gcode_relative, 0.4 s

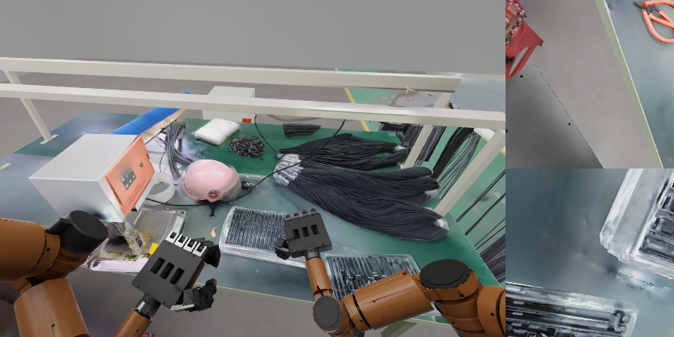R 564 -158 58, 12 -7 -99, -84 52 -14, 23, tips -98 -80 143, -91 -106 142, -61 -116 142, -37 -90 42, -19 -109 35. L 397 115 159, 17 -37 -92, 98 17 11, 41, tips -94 77 146, -98 118 149, -73 135 148, -37 90 43, -18 109 35. Base. Head 0 39. Camera 95 -1 787, 78 0 -63, 0 -100 0

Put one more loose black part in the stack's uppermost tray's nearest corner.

T1 G91 G1 X-0.9 Y0.5 Z-0.4 A0.0 B0.0 C0.0 S40.4
T1 M100 (thumb) -0.4 2.2 2.4
T1 M100 (index) -5.8 -9.0 5.3
T1 M100 (middle) -9.6 -14.9 6.3
T2 G91 G1 X0.0 Y0.0 Z0.0 A0.0 B0.0 C0.0 S39.8
